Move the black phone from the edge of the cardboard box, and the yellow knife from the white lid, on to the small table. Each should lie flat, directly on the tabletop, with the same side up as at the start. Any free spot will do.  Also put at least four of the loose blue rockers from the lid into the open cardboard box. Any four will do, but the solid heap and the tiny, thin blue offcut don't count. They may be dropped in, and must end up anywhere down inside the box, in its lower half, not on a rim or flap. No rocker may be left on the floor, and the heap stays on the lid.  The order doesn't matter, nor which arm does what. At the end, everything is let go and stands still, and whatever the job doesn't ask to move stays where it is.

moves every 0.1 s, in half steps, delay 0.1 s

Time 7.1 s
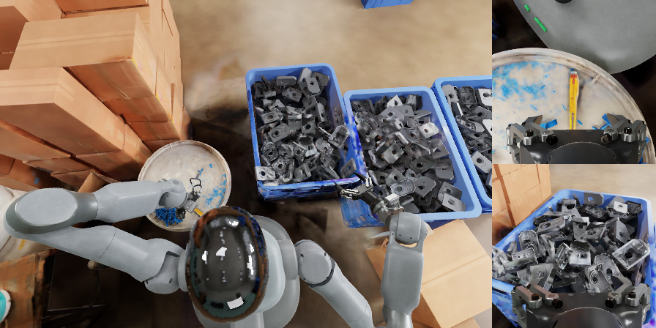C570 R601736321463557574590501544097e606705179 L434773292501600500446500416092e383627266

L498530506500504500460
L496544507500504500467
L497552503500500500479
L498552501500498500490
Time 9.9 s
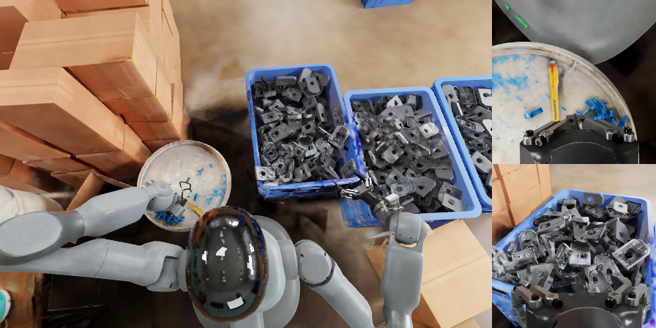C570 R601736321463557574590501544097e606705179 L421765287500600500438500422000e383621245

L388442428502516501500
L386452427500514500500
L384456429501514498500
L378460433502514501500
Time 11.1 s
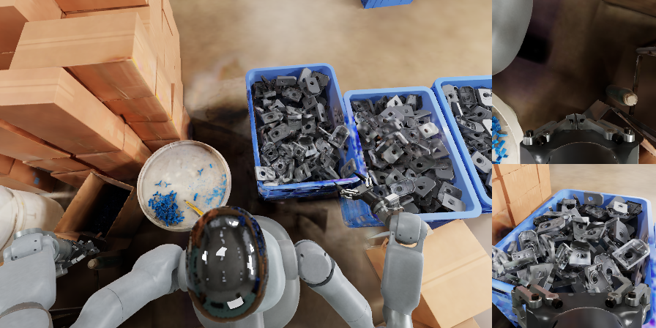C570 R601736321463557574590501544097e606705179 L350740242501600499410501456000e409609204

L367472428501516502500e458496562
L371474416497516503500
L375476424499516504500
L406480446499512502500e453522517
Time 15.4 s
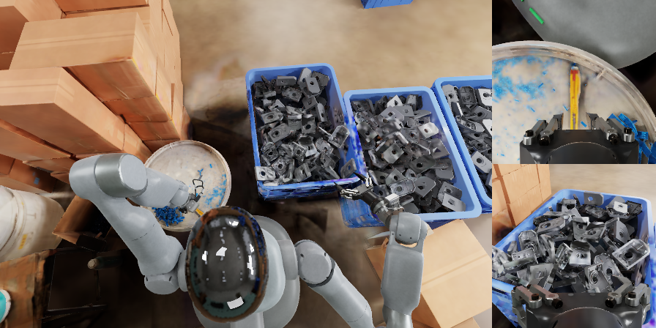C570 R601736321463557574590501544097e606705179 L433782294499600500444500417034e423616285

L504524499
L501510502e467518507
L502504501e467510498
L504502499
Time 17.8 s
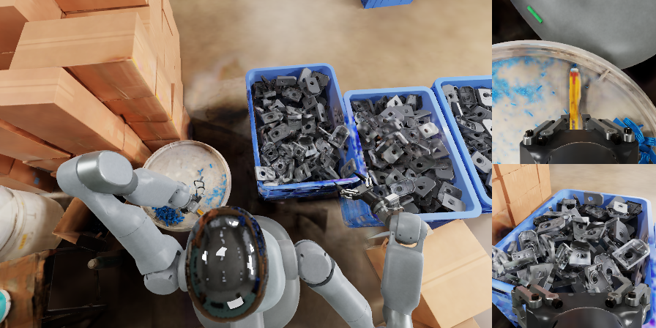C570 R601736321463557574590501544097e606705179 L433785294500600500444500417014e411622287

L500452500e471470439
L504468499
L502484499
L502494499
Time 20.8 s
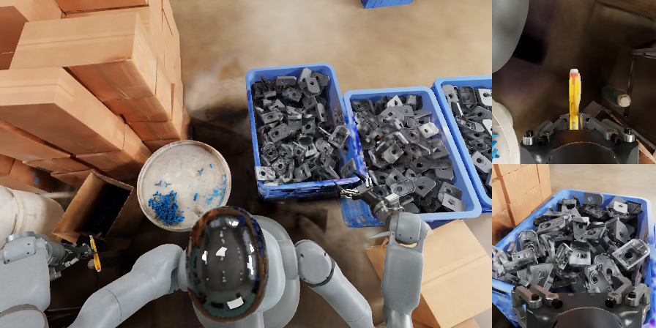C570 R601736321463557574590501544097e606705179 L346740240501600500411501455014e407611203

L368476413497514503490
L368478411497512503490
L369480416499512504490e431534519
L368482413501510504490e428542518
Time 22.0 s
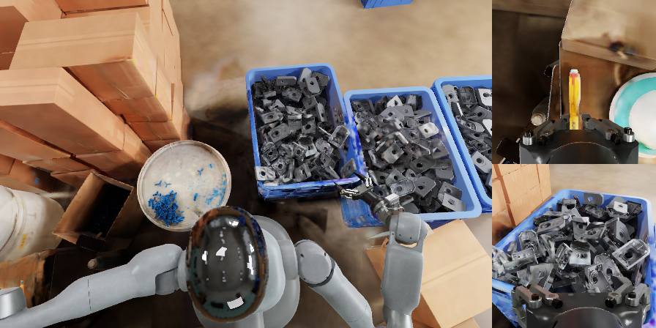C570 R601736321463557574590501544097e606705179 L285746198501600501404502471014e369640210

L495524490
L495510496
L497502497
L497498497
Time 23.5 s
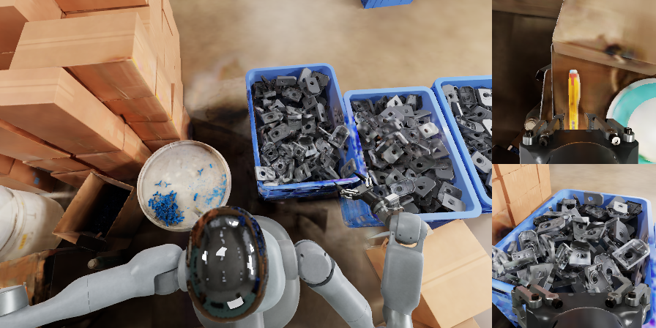C570 R601736321463557574590501544097e606705179 L283752196500600500405500470032e366644210

L501482502
L503464503
L535450528500504500500
L568446550500508500500
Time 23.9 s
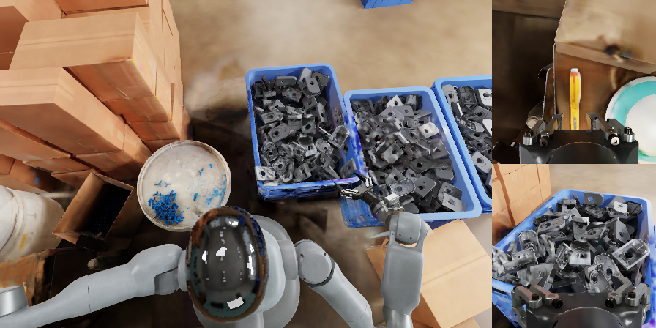C570 R601736321463557574590501544097e606705179 L284747197500600500404500471034e369640211

L601470575501512498500
L618496584499514496500e572410537
L629512590500514494500e571422543
L626514587499512496500
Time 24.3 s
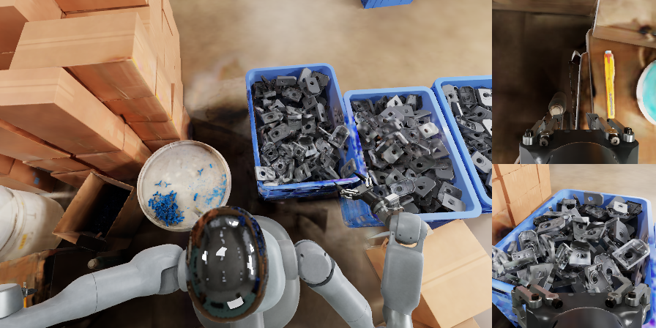C570 R601736321463557574590501544097e606705179 L301740210498600500403498478034e383622214

L624516586499512496500
L624518586499514496500
L625522584501512496500
L623522584501512496500e557462538
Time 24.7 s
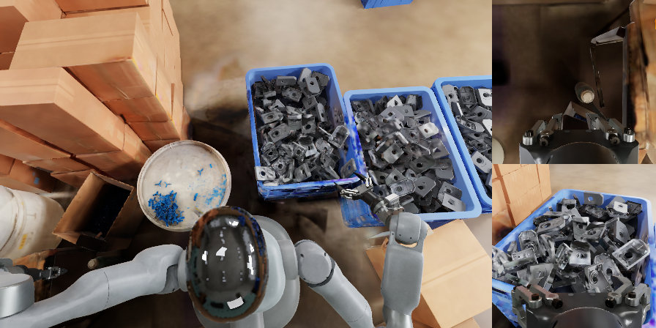C570 R601736321463557574590501544097e606705179 L324742227498600500401498486034e396611220

L623524582499514496500e553468546
L622524579497514497500
L622526579497512495500
L620526579499514496500
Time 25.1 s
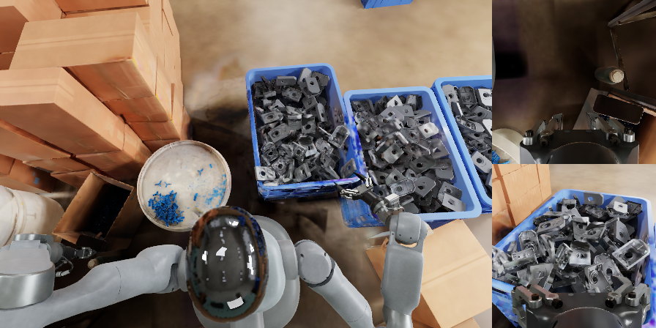C570 R601736321463557574590501544097e606705179 L346746245499600500400499494034e407605226

L618526578499514498500
L621526577499514498500
L619528576499514498500
L618528574499514498500
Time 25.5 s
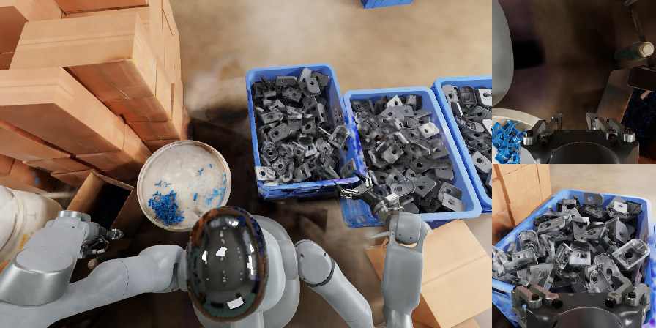C570 R601736321463557574590501544097e606705179 L368750262500600501400500502034e413602230

L618528574496514499500
L616528571496514499500
L614530571498516499500
L612532570498516499500e479512556
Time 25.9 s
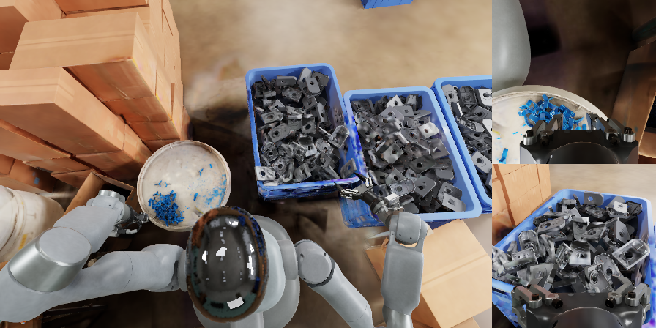C570 R601736321463557574590501544097e606705179 L390755278500600501400500509034e415602239

L612536570496516499500e474518570
L613536574499514498500
L609540573498514499500
L604544576498516499500
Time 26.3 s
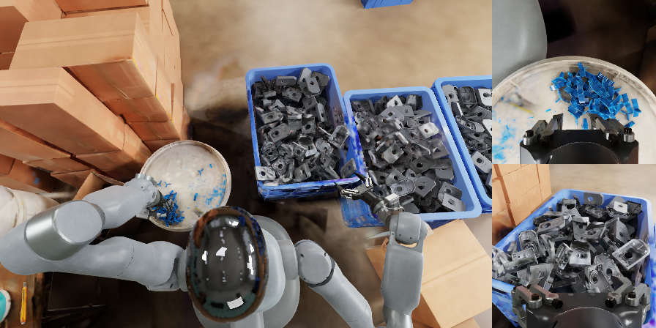C570 R601736321463557574590501544097e606705179 L413763293500600500401500517034e413605254

L596552569498514499500e491546610
L586558566500512500500e482558605
L562552542501508498500
L533544523
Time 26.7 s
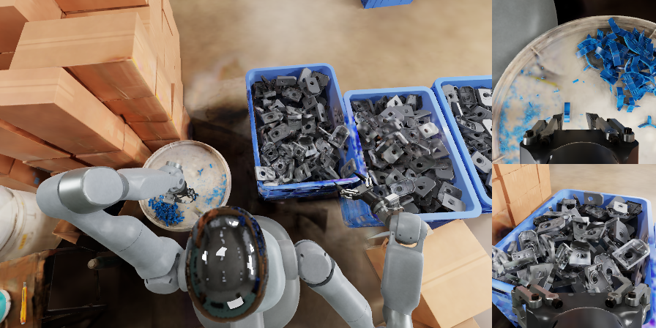C570 R601736321463557574590501544097e606705179 L430773307500600500403500525034e413613275

L511526505e483526528
L504510501e479514508
L504500499
hold
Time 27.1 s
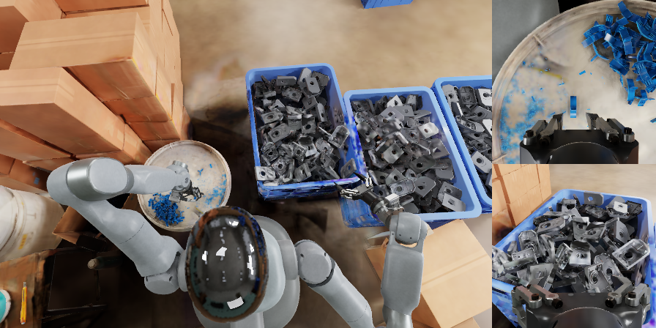C570 R601736321463557574590501544097e606705179 L433777309500600500403500525034e412618282

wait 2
L501512498
L501524498
L501538498
L501546498e472544537
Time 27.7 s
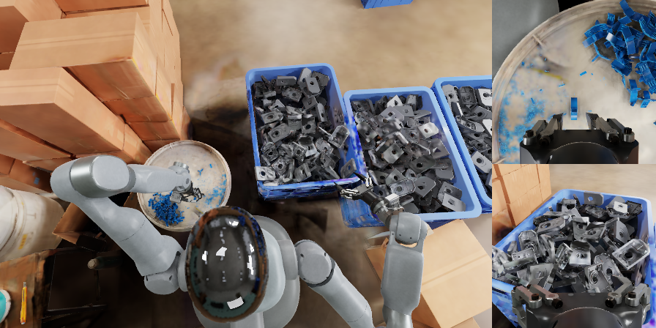C570 R601736321463557574590501544097e606705179 L433780308500600500403500526034e411620284

L499536496498502499500e469538526
L503522497
L501510502
L502504501
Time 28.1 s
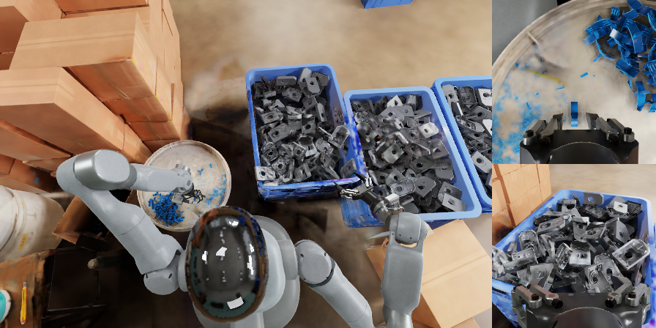C570 R601736321463557574590501544097e606705179 L433786308500600499404500527034e408626289

hold
hold
hold
L502502501500500500466
L500502500500500500466
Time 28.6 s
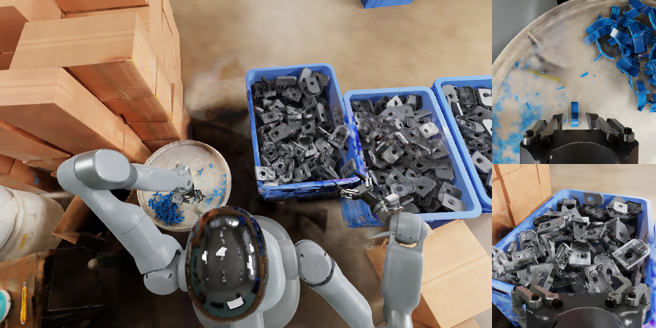C570 R601736321463557574590501544097e606705179 L433787308500600499404500527029e408626289

L500500500500500500478
L500500500500500500492
L500500500502500501492
L499500502502500501492
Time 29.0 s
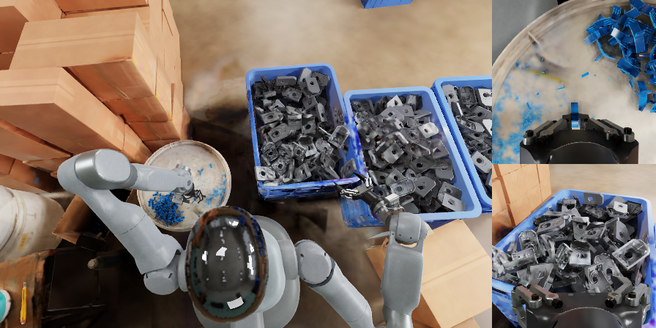C570 R601736321463557574590501544097e606705179 L433787308500600500404500527010e408626289

L499480498
L499460498
L468432496500494500492
L433416492498486499492
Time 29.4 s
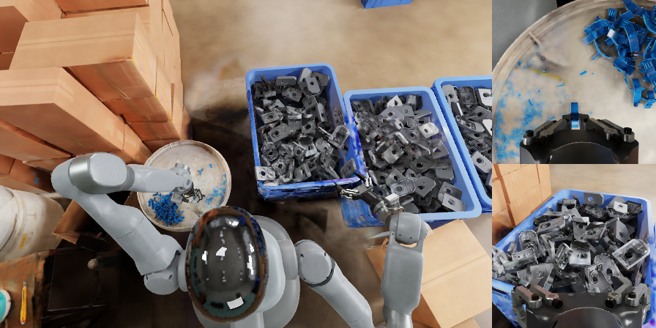C570 R601736321463557574590501544097e606705179 L432781308500600500404500526010e407622284

L395430493500476500492
L375452491502472501492
L362474487500468500492
L359482490502468501492
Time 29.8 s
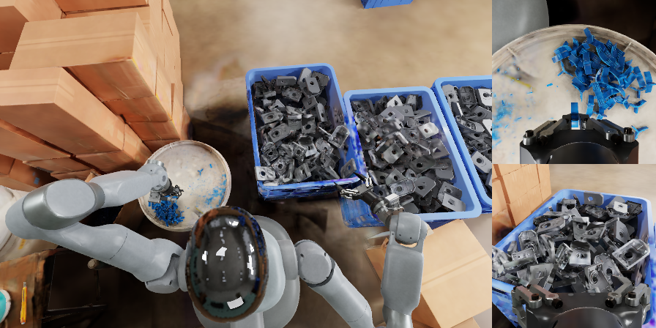C570 R601736321463557574590501544097e606705179 L411769306500600499401500511010e398615264

L356492491502468501492
L356496491502468501492e488502484
L354500491500468500492e496504505
L349502489499468504492
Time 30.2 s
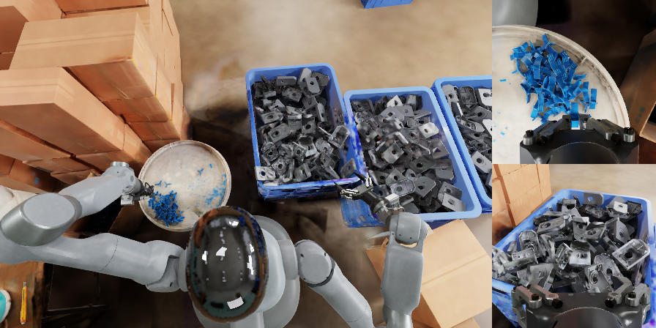C570 R601736321463557574590501544097e606705179 L384768304502600500401502489010e391616255

L350506490499468502492
L351508488501470502491
L349512489501470502491e479532540
L353514488499470502491e482538557
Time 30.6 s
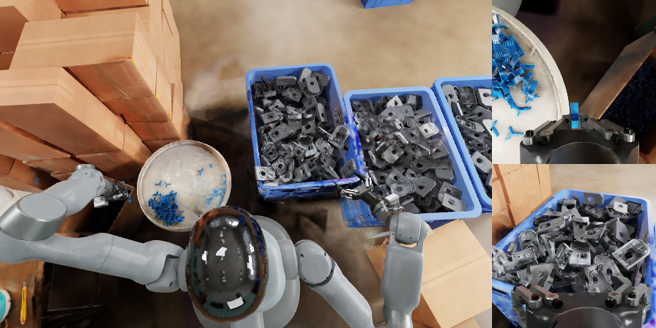C570 R601736321463557574590501544097e606705179 L355769301502600500405502468010e385622256

L345516486499470504491
L349520489499470502491
L357528488499470502491e457572543
L362528493501472504491e465576552
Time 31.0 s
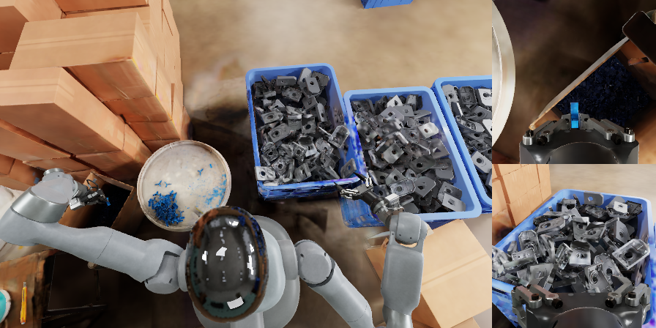C570 R601736321463557574590501544097e606705179 L327774299502600500414502448010e377632264

L396522491498482506491
L428516495499488504491
L470506503e497524522
L486500504e506508521
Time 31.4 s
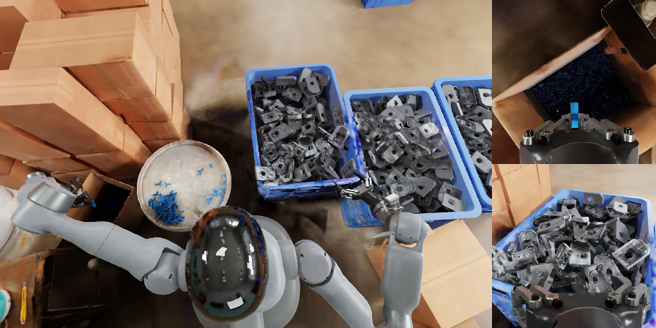C570 R601736321463557574590501544097e606705179 L310779297501600500421500438010e372643270

L497498497
hold
hold
hold
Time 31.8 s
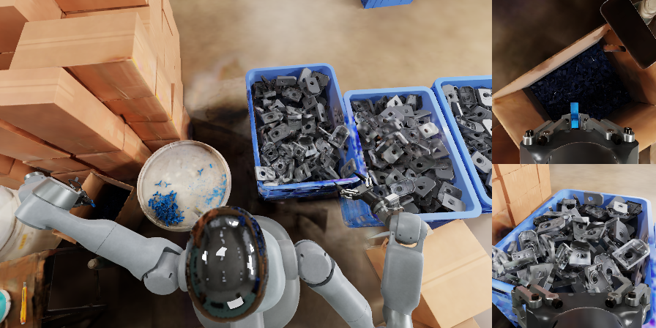C570 R601736321463557574590501544097e606705179 L309779297500600500422500438010e373644272

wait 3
L500500500501500498531
L500498500500500500531
L515498505500496500525e524494532
L535500509500492500508e537486545
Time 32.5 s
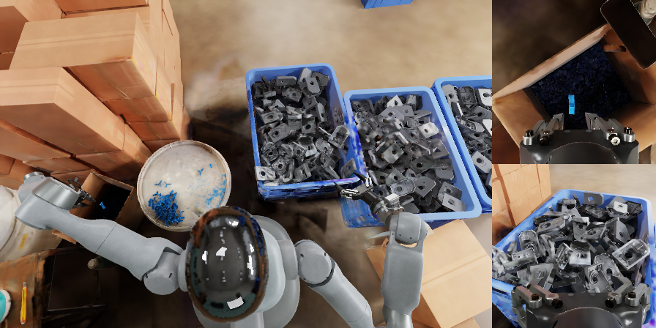C570 R601736321463557574590501544097e606705179 L309778298501600500422501437036e374643273

L573500514498486501500
L605498520498480499500
L632496528499478498500
L637498530499476498500e590456548
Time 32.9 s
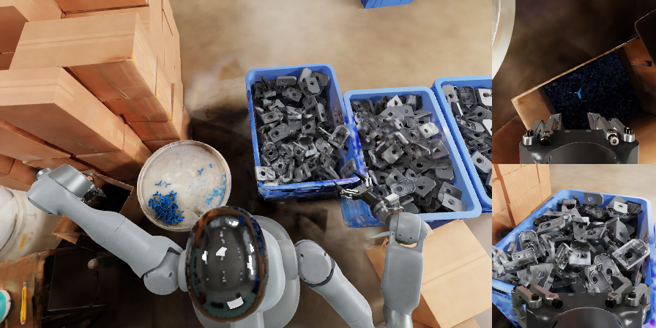C570 R601736321463557574590501544097e606705179 L324777303499600501430500428040e385637281

L642498529497476497500e594462548
L639500526496476499500
L640500526497476497500
L640500526497476497500
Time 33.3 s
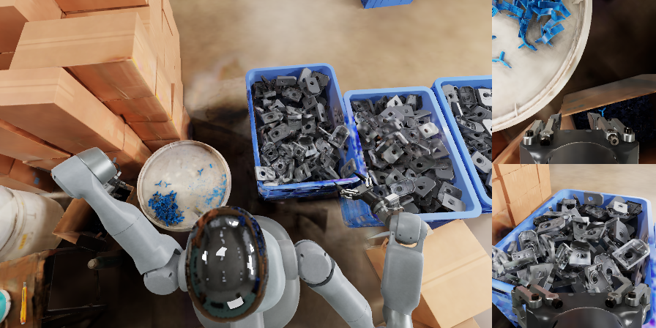C570 R601736321463557574590501544097e606705179 L351775312499600501446501416040e403629289

L636502527498476499500e558466495
L636502527498476499500e540464479
L637500530499478496500
L629502531499482498500
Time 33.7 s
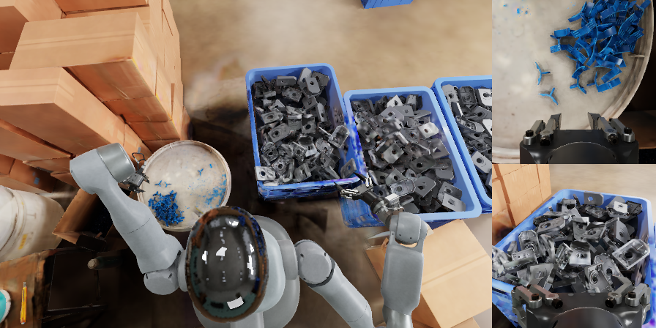C570 R601736321463557574590501544097e606705179 L378775318500600501463501407040e416623290

L588508519498486499500e498488485
L554514508498492499500e457492476
L527508506
L515502505
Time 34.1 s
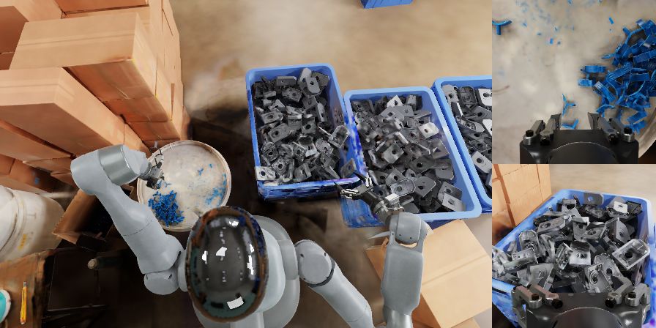C570 R601736321463557574590501544097e606705179 L393777322500600500472500404040e419621289

hold
hold
L502512501
L501524502500502500500
L501538502500504500500e452524506
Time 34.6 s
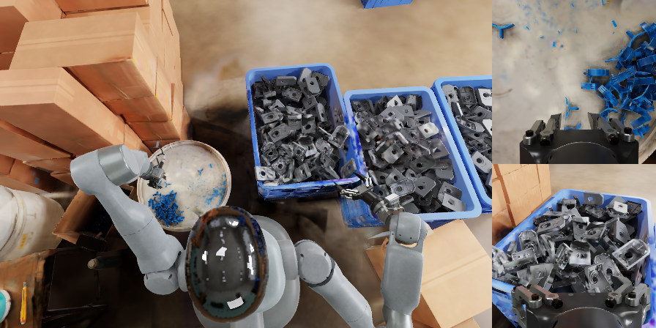C570 R601736321463557574590501544097e606705179 L394778322500600500472500404040e417622289

L501546504500506500500e443532508
L505536504
L503524503
L501510504
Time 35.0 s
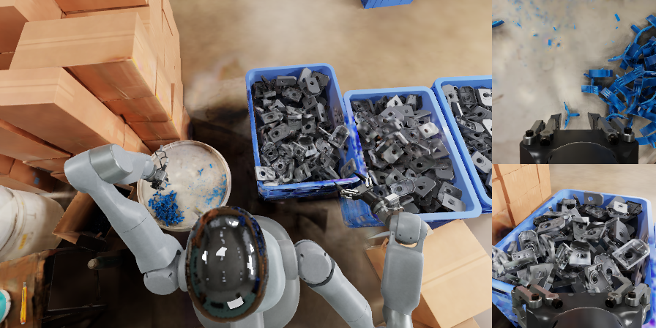C570 R601736321463557574590501544097e606705179 L394786322500600500469500405040e411626291

L499504502e486504498
L499502504e487502496
hold
L500498506
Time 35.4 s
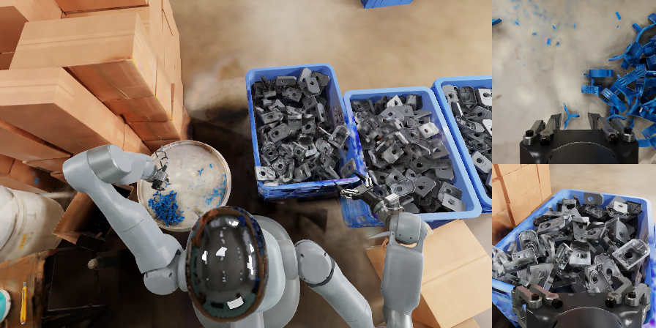C570 R601736321463557574590501544097e606705179 L394787322500600500469500405040e409628292

hold
hold
hold
hold
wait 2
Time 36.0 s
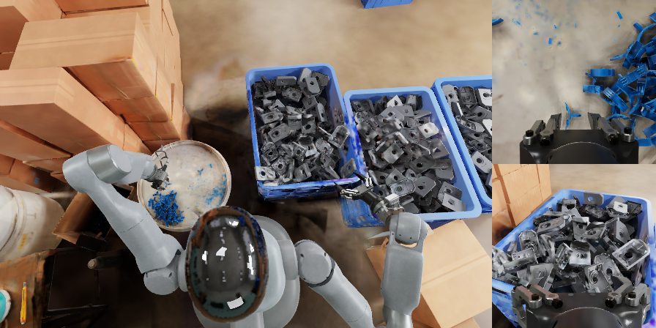C570 R601736321463557574590501544097e606705179 L394787323500600500469500405040e409627292

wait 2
L500500500500500500460
L500500500500500500460
L500500500500500500472
L500500500500500500483
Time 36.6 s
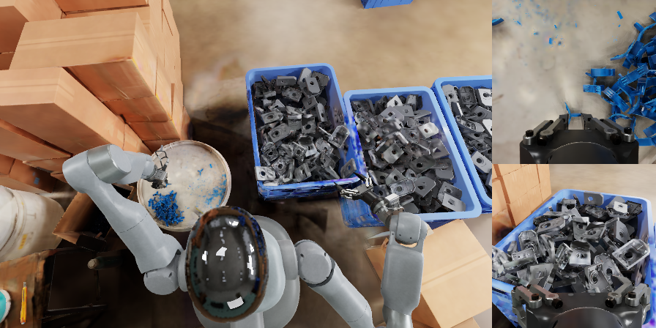C570 R601736321463557574590501544097e606705179 L394787323500600500469500405018e409627291

L500500500500500500483
L500500500500500500483
L500484500
L500466500
L474440490501494498490
L446422479500486500490e476454428
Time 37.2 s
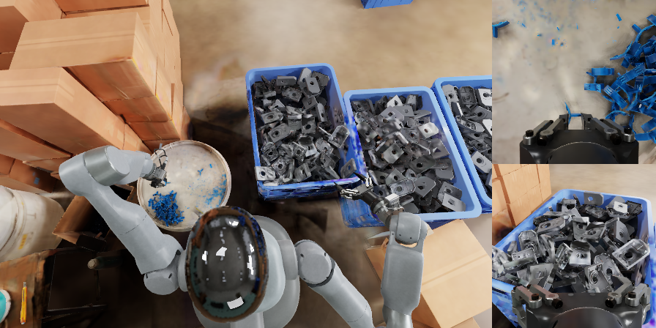C570 R601736321463557574590501544097e606705179 L394782323500600500469500405018e409624288

L406436471500474500490e458468431
L389460466500470500490
L369480462499466502490
L370488466502466501490
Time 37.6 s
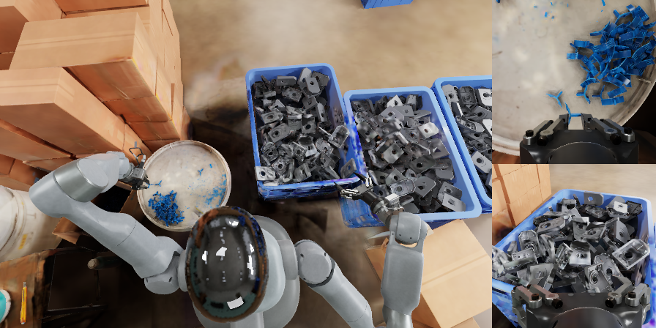C570 R601736321463557574590501544097e606705179 L375771317501600500486500401018e402620277

L369498464502466501490
L367504463499466502490
L367508463499468502490e432538475
L365510463501468502490e429544472
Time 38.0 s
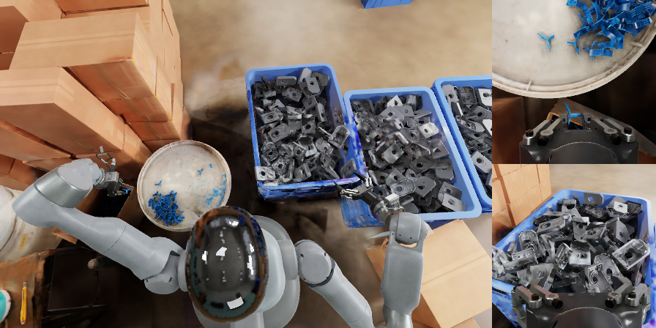C570 R601736321463557574590501544097e606705179 L350771309501600500510500401018e391624272

L367514463502466501490
L366516467501466502490
L372524467499470502490
L382526468499472502490
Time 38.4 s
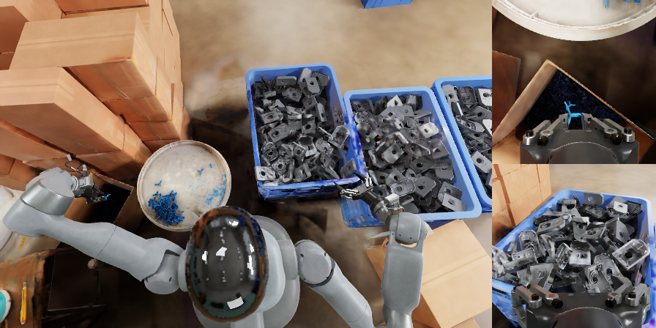C570 R601736321463557574590501544097e606705179 L324775302501600501533500406018e377634267

L411522477499480502490e453554477
L440514486499488502490e467538479
L473506500501494502490
L489500503
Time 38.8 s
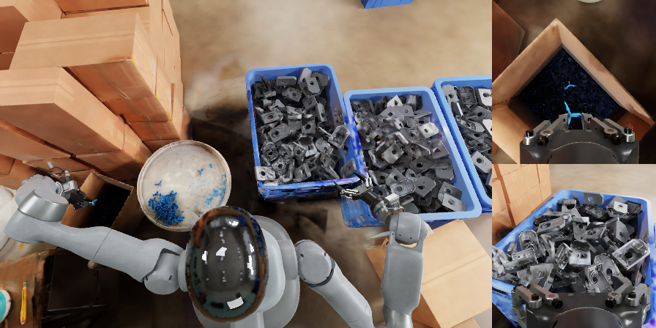C570 R601736321463557574590501544097e606705179 L309779297501600500545500411018e369644264

hold
hold
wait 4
L501500498500500500523
L500500500500500500523
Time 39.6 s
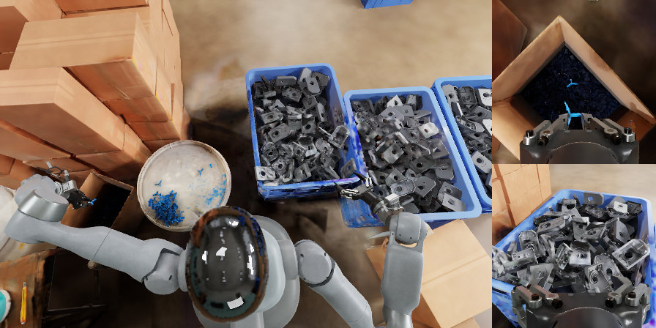C570 R601736321463557574590501544097e606705179 L309779298500600500545500411019e369644264

L519500506500496500519
L536498513500494500506
L578496526501488498500
L608494537501482498500
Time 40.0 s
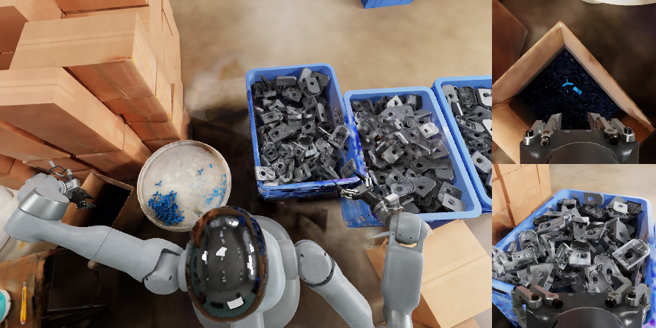C570 R601736321463557574590501544097e606705179 L313779299499600500549500413040e371641265

L635494545501482498500
L641496545499480498500
L643496544499480496500e537460503
L641494545501480498500e531466501
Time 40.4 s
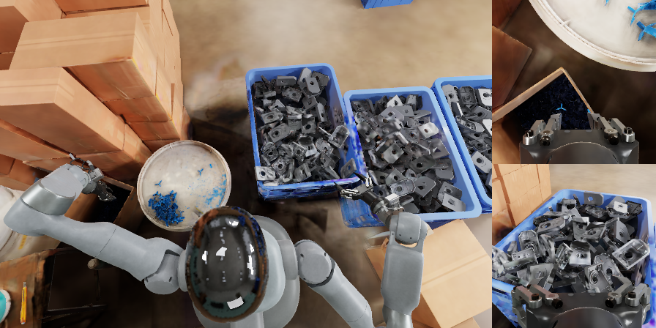C570 R601736321463557574590501544097e606705179 L338777309499600500562501422040e380632268

L641494545501480498500
L643494546501480498500
L639496545501480498500
L637496544499482498500
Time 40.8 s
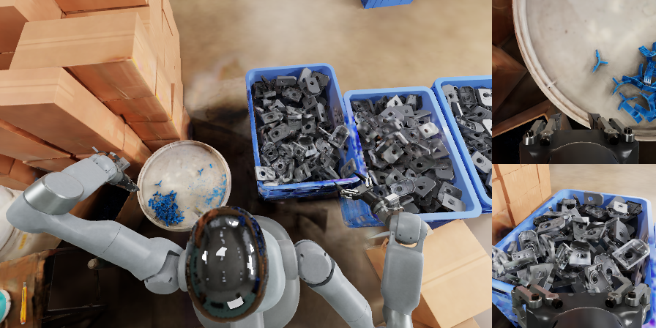C570 R601736321463557574590501544097e606705179 L365776319499600501575501434040e387626271

L637496544499482498500
L635496544501482498500
L635498544501480498500
L635498544498480499500e593486564
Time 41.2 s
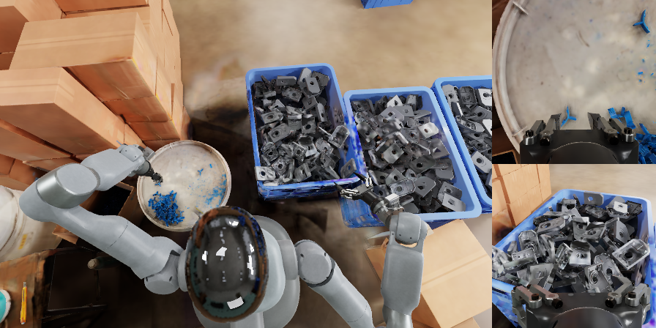C570 R601736321463557574590501544097e606705179 L392775328500600501585501447040e395624277

L635498545500482500500e616484571
L630500548501482502500
L623506542500482500500
L620508545500484500500
